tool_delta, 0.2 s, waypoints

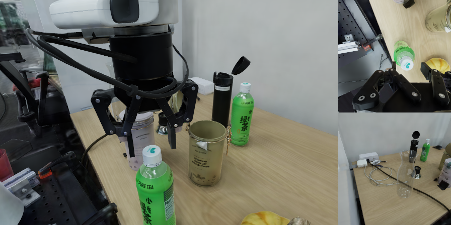R -35 176 243, 0 100 1, 97 0 23, 60. Camera 394, -2 44 90, 100 5 0

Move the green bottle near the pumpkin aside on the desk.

R503499512500500499501
